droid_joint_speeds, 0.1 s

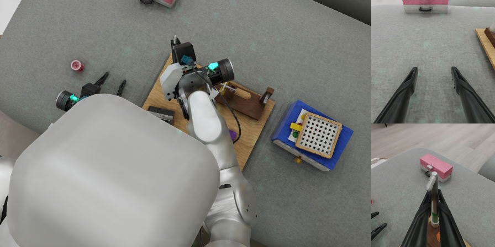R joints -51 7 47 35 25 1 19, 358 104 162, 63 69 -35, 74 -67 0, 6. L joints 1 11 -4 21 -17 2 -17, 258 209 22, 95 5 -30, 8 -99 7, 41. Camera 114 -53 1007, 14 8 -99, 49 -87 0

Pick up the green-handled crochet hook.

[-0.02, -0.09, -0.06, -0.58, 0.04, -0.17, 0.52, 1.00, 0.00, 0.00, 0.00, 0.00, 0.00, 0.00, 0.00, 0.00]
